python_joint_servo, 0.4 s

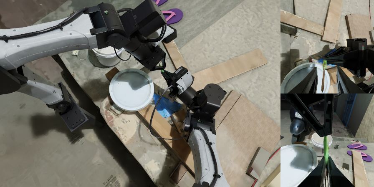R joints 37 125 80 31 -55 -19, 361 132 157, -4 99 -15, 99 6 12, 6. L joints -17 86 79 -51 13 -25, 351 160 210, 42 -37 -83, -2 -92 40, 35. Camera 141 2 744, 18 21 -96, 78 -62 1
right.servo_j([0.646, 2.189, 1.393, 0.538, -0.954, -0.337])
right.gripper.move(0.006)
left.servo_j([-0.296, 1.503, 1.376, -0.884, 0.232, -0.438])
left.gripper.move(0.035)

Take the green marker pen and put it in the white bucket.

right.gripper.move(0.000)
left.servo_j([-0.314, 1.517, 1.314, -0.801, 0.206, -0.475])
left.gripper.move(0.036)
